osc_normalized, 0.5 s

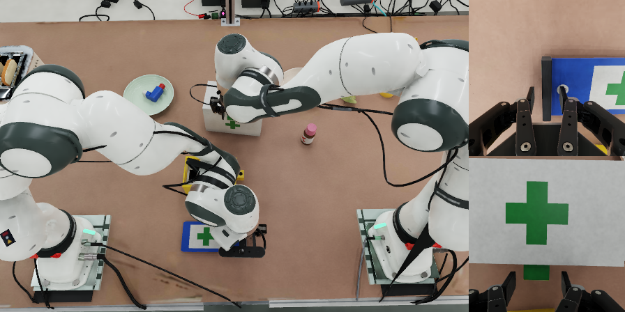R 366 1 149, 6 0 -100, -14 -99 -1, 60. L -7 -27 36, 0 -5 -100, 5 100 -5, 40. Camera -231 7 1070, 44 -1 -90, -3 -100 0

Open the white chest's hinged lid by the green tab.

[0.002, 0.000, -0.022, 0.000, 0.000, 0.000, -0.37, 0.001, 0.000, 0.001, 0.000, 0.000, 0.000, 0.10]
